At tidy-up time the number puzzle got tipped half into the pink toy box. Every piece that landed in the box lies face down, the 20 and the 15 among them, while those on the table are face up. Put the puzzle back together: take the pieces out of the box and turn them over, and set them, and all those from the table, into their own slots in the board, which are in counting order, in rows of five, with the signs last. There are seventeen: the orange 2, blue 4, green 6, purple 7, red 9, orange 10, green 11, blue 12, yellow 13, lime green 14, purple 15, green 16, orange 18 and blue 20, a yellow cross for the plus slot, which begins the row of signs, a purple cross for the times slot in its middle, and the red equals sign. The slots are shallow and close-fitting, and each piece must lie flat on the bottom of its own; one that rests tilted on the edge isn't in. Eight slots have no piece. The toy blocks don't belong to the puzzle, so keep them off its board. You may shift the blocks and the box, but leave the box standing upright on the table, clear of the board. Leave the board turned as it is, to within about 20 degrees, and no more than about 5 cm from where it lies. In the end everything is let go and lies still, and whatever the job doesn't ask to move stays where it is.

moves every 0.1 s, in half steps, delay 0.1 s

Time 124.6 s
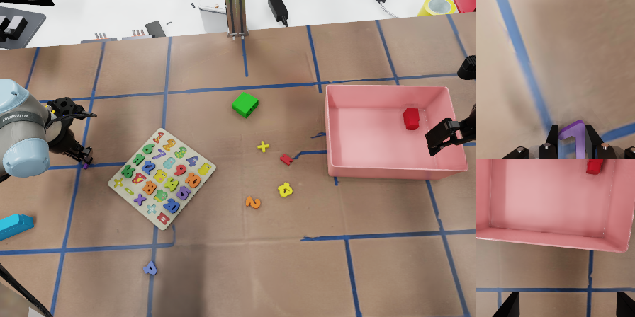C566 R593645313500600500600500504087 L372703340500600500596500471027

L500498500500500500474
L500498500500500500474
L500484502500500500474
L502470502
L530452504502514500490
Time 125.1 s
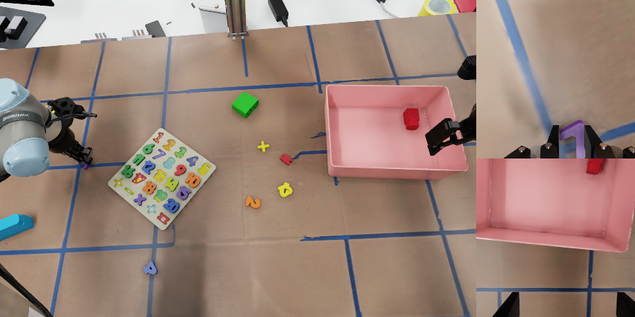C566 R593645313500600500600500504087 L372703340500600499596500471026

L560438509502528500490
L610442511502552500490
L650450516502572500490
L682466518502586500490
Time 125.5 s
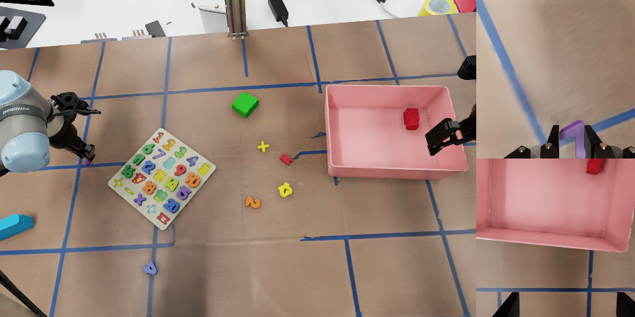C566 R593645313500600500600500504087 L379697341500600499592500461026

L702478518502596500490
L710492518500598500490
L712502518500600500490
L690516516500590500490
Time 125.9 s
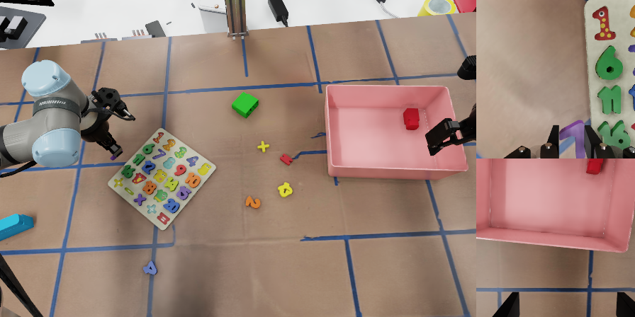C566 R593645313500600500600500504087 L402694343500600500571500430026

L670528512500580500490
L622534509500558500490
L584538507502540500490
L548530505502524500490
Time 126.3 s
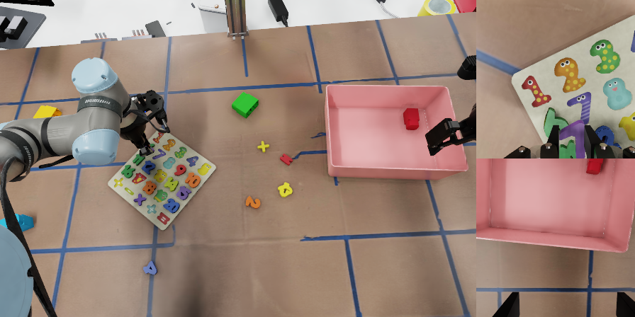C566 R593645313500600500600500504087 L423697345500600500544500410026

L526522504500512500490
L512512502500506500490
L506506502
L502502502
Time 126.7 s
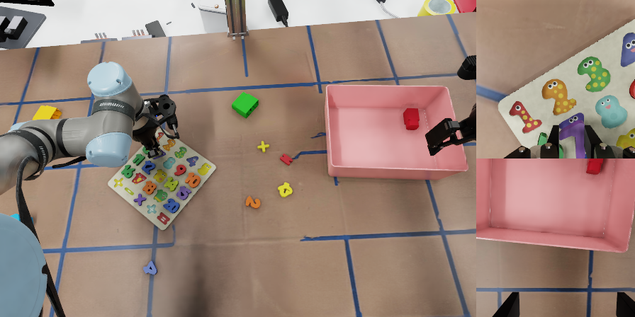C566 R593645313500600500600500504087 L427700345500600500537500407026

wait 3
L502500500
L504500500500498500490
L504504498
L504510498
L502510498
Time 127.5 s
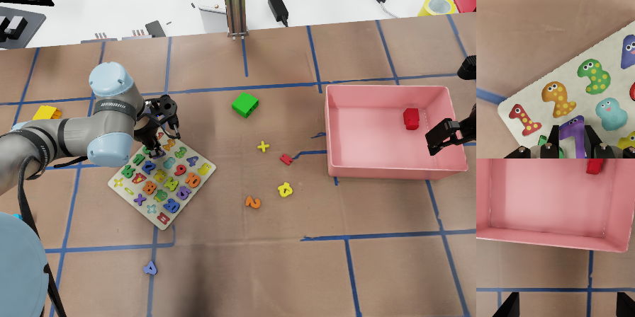C566 R593645313500600500600500504087 L428700345500600500537500407026

L502510498
L500508498
L500506498
L500506498
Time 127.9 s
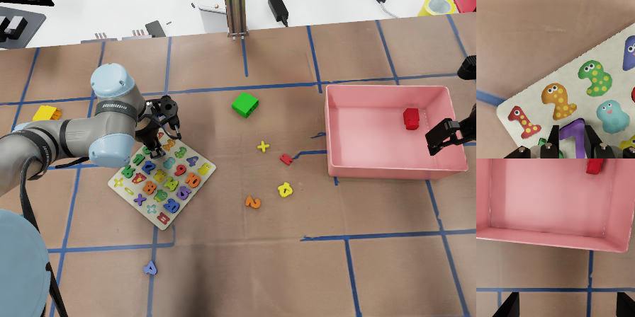C566 R593645313500600500600500504087 L428701345500600500537500407026

L500504498
L500504498
L500504498
hold
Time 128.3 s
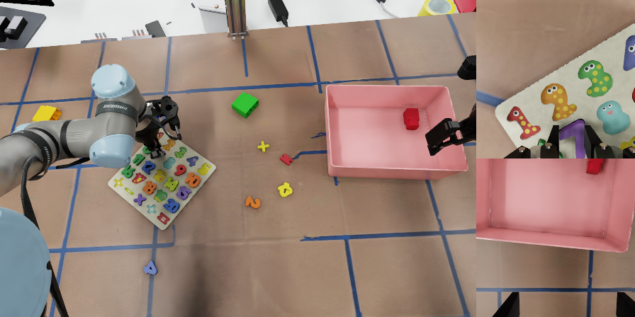C566 R593645313500600500600500504087 L428702345500600500538500407026

L500504500
hold
hold
hold
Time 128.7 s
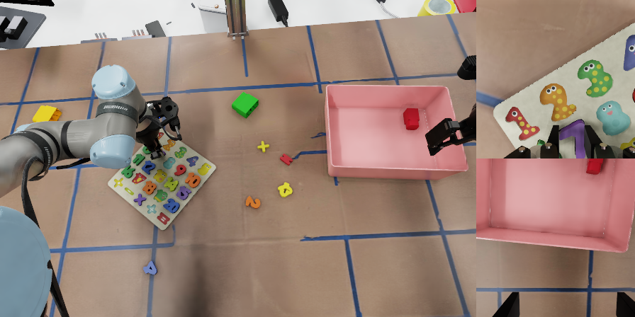C566 R593645313500600500600500504087 L428702345500600499538500407026

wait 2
L500498500502500500514
L500498500502500500507
L500498500500500500507
L500498500500500500507
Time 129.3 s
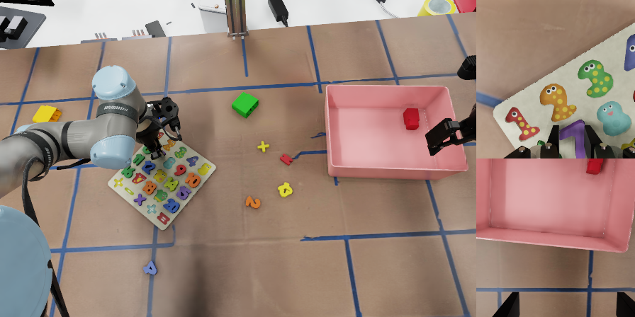C566 R593645313500600500600500504087 L428703345500600500538500407027

L500484500500500500505
L502472500
L528456492500500500513
L554444483500500500513
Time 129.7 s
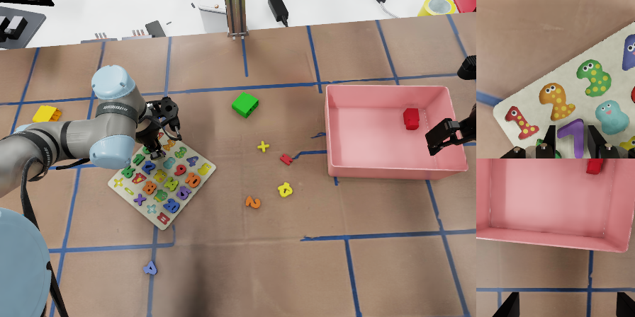C566 R593645313500600500600500504087 L428702345500600500538500407033

L600444465500500500513
L639448452500500500513
L669458440
L687466432
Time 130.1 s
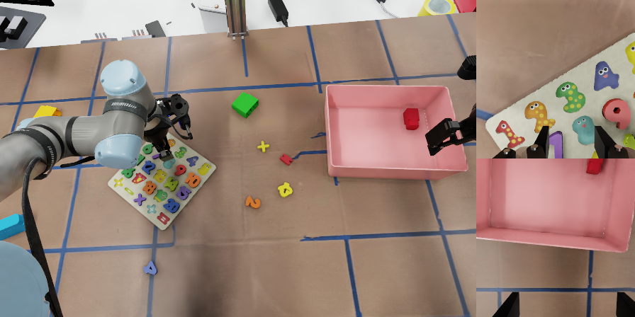C566 R593645313500600500600500504087 L438695341500600500538500407046

L697476426
L701480424
L703486424
L705488424
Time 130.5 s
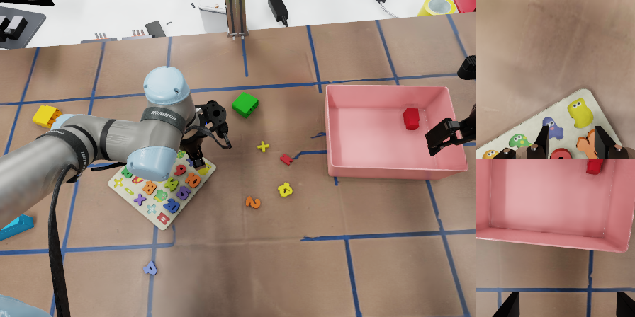C566 R593645313500600500600500504087 L461692333500600500538500407046

L705494424
L705500422
L701504424
L697508424
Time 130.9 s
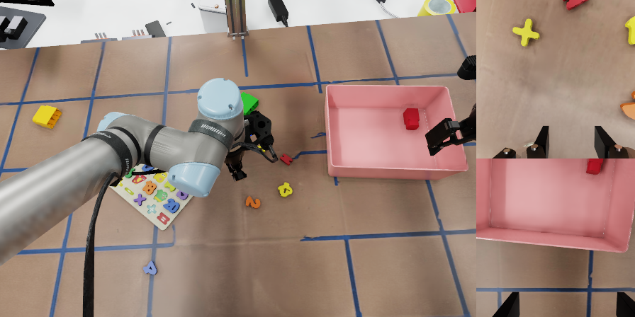C566 R593645313500600500600500504087 L486691324500600500538500407046

L675514432
L655520440
L615524455
L582528469
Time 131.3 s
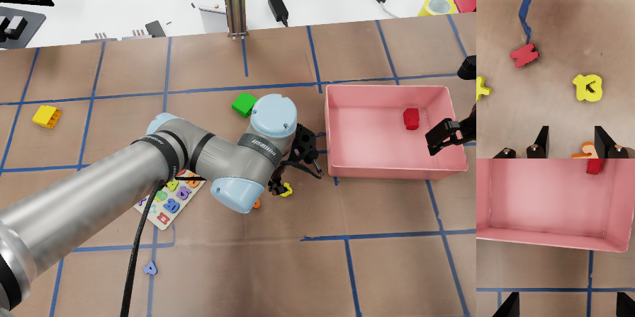C566 R593645313500600500600500504087 L508692316500600500538500407046

L550522481
L528516490
L516510496
L508506498
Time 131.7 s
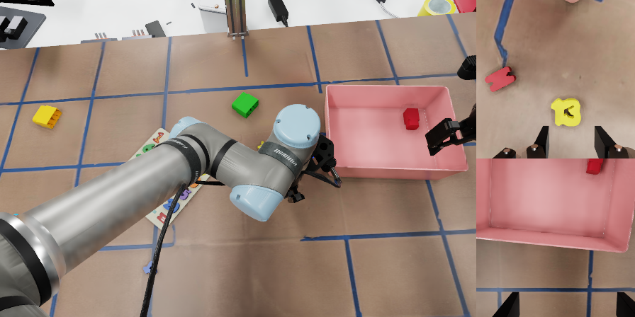C566 R593645313500600500600500504087 L515694313500600500538500407046

L504504500
hold
hold
hold
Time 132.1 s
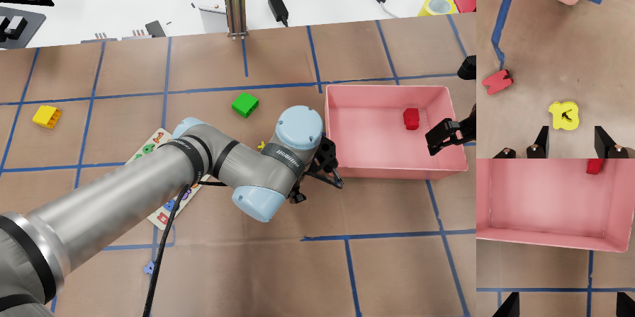C566 R593645313500600500600500504087 L516695313500600500538500407046

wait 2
L498518504502498498500
L496534506
L494548506
L494556506500496500500
L494546504
L496534502
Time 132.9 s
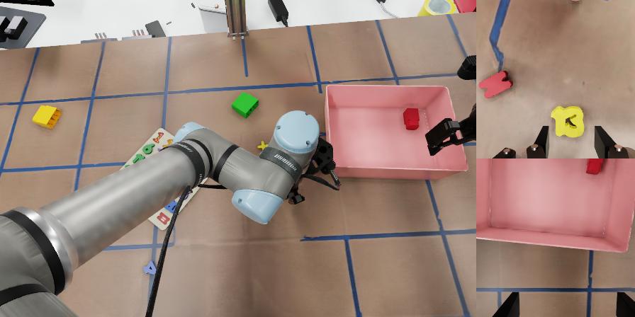C566 R593645313500600500600500504087 L516700314500600501538500408046

L496522500
L498512500
L498506500500500500460
L498504500500500500460
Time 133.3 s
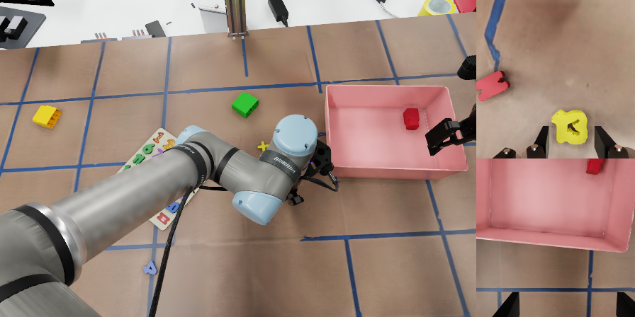C566 R593645313500600500600500504087 L516703314500600500539500408046

L498502500500500500460
hold
L498500498500500500466
L498500498498500500469
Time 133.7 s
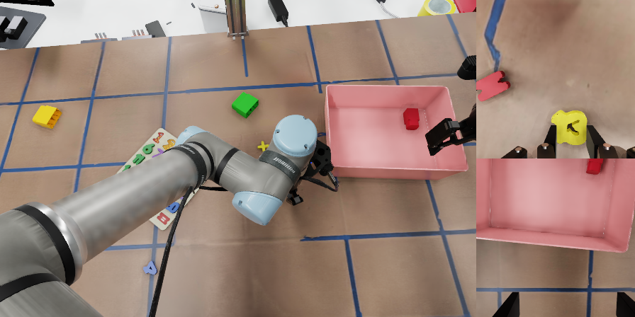C566 R593645313500600500600500504087 L516703314500600501539500408031

L498500498498500500469
L496488498498500500469
L496474498
L462458504500494500490
L432442509500488500490
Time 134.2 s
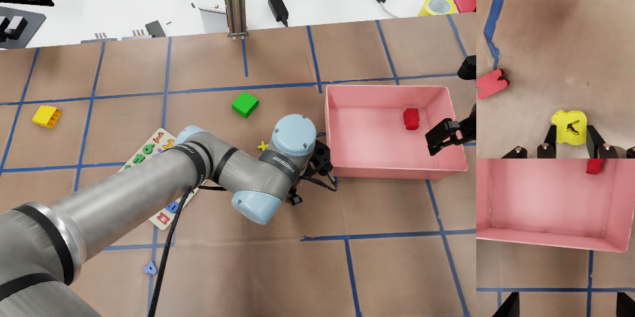C566 R593645313500600500600500504087 L515703314500600500539500408031

L382442517502478500490
L340450522500470500490
L308462526502464500490
L290472528502460500490
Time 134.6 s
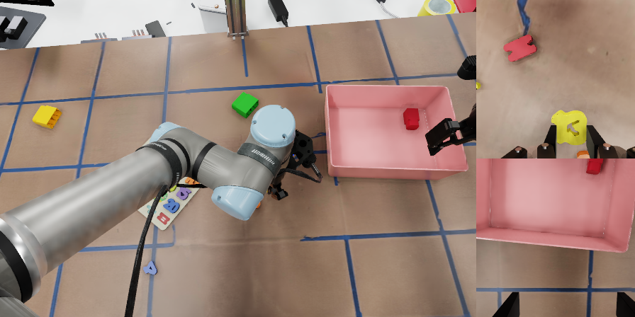C566 R593645313500600500600500504087 L503697315500600500546500411031

L280482529502460500490
L274488527502458500490
L272494527502458500490
L272498527502458500490
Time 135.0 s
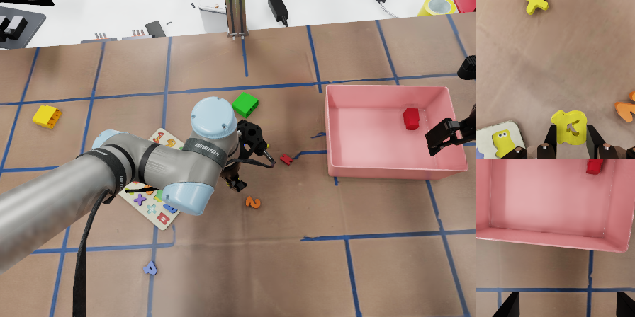C566 R593645313500600500600500504087 L477694319500600500560500420031

L274502527502460500490
L278506527502460498490
L300514526502464498490
L324520522500468498490
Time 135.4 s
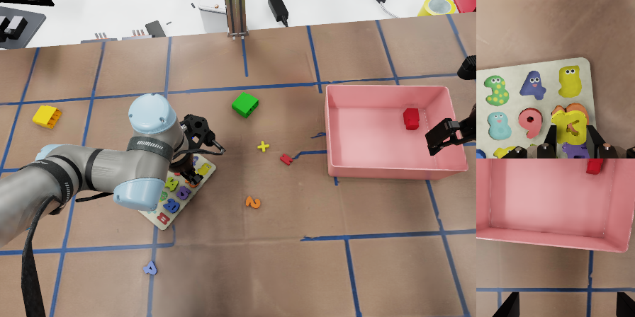C566 R593645313500600500600500504087 L449695323500600501573501432031

L370526517500476500490
L412530511500484500490
L448524507500490500490
L472518504
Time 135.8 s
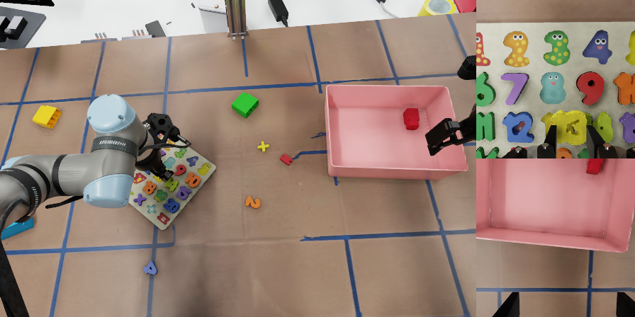C566 R593645313500600500600500504087 L432698325500600501580500440031

L486510502
L494506500
hold
hold
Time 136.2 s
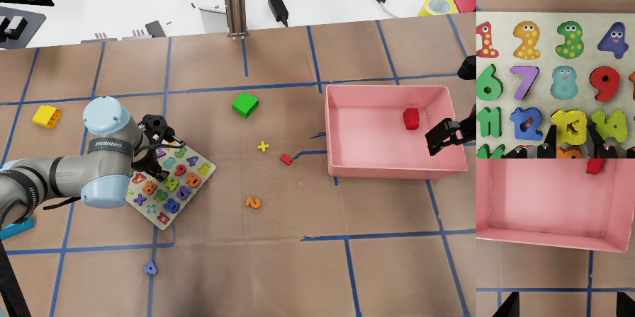C566 R593645313500600500600500504087 L429700325500600501581500442031

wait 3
L500502500
L498508500
L498508500
L498510500
L498508500
